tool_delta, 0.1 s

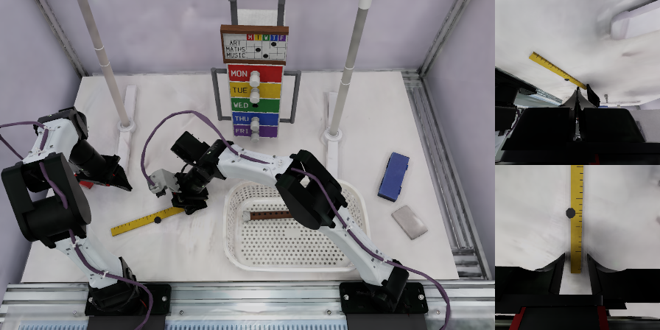R -190 926 426, -61 75 -24, -37 -1 93, 45. L -341 855 443, 19 98 -5, 27 0 96, 0. Camera 944, -2 86 51, 100 2 0

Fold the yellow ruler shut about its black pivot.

R500500500500500500456 L500500500500500500500
